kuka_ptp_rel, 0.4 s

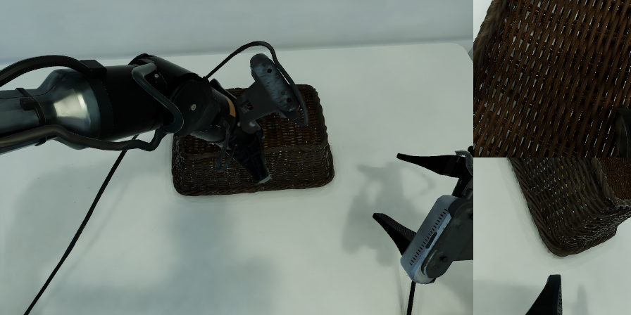R joints 4 54 -5 -70 -26 0, 220 -193 133, 71 46 -53, 69 -29 67, 81. L joints -43 105 -69 -7 27 30, 325 -16 111, 33 -41 -85, -90 -42 -14, 0. Camera 57 6 512, 50 2 -86, -1 -100 -4

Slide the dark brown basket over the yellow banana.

R: PTP_REL {A1 -0.11, A2 0.10, A3 0.20, A4 0.42, A5 -0.18, A6 -0.55}
R: GRIP(81.6)
L: PTP_REL {A1 -0.24, A2 -0.07, A3 -0.04, A4 0.92, A5 -0.21, A6 -1.33}
